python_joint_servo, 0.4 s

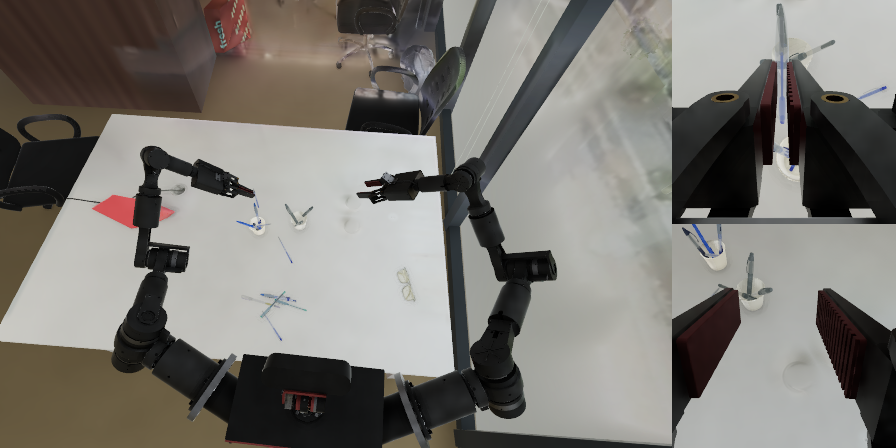R joints -37 47 85 -90 83 84 -17, 609 -88 362, 31 68 -67, 91 -43 -1, 47. L joints 30 62 -103 -65 -66 103 52, 615 333 255, 17 -68 -71, -98 -21 -3, 6. Camera -91 -42 1367, 48 3 -88, 10 -99 2
right.servo_j([-0.654, 0.824, 1.487, -1.572, 1.445, 1.468, -0.293])
right.gripper.move(0.047)
left.servo_j([0.530, 1.085, -1.790, -1.137, -1.156, 1.800, 0.899])
left.gripper.move(0.006)

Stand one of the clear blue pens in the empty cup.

right.servo_j([-0.643, 0.825, 1.484, -1.557, 1.445, 1.475, -0.299])
right.gripper.move(0.049)
left.servo_j([0.581, 1.038, -1.900, -1.106, -1.202, 1.817, 0.787])
left.gripper.move(0.001)
